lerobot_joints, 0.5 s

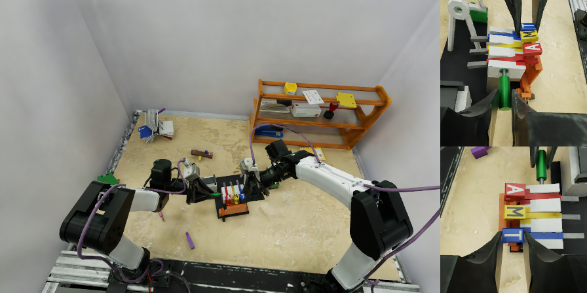R joints 32 104 72 -43 -59 -62, 249 -16 120, -30 82 -49, 95 25 -15, 24. L joints -10 91 25 41 71 12, 258 103 101, 13 -98 -14, -97 -16 20, 15. Camera -83 53 819, 62 4 -79, 8 -100 2
{"right_j1.pos": 31.9, "right_j2.pos": 103.6, "right_j3.pos": 72.3, "right_j4.pos": -42.8, "right_j5.pos": -59.2, "right_j6.pos": -61.7, "right_grip.pos": 27, "left_j1.pos": -10.3, "left_j2.pos": 90.9, "left_j3.pos": 25.1, "left_j4.pos": 41.5, "left_j5.pos": 71.5, "left_j6.pos": 11.6, "left_grip.pos": 17}

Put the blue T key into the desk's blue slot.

{"right_j1.pos": 31.9, "right_j2.pos": 103.6, "right_j3.pos": 72.3, "right_j4.pos": -42.8, "right_j5.pos": -59.2, "right_j6.pos": -61.7, "right_grip.pos": 11, "left_j1.pos": -12.6, "left_j2.pos": 92.4, "left_j3.pos": 25.3, "left_j4.pos": 48.5, "left_j5.pos": 68.8, "left_j6.pos": 3.7, "left_grip.pos": 0}
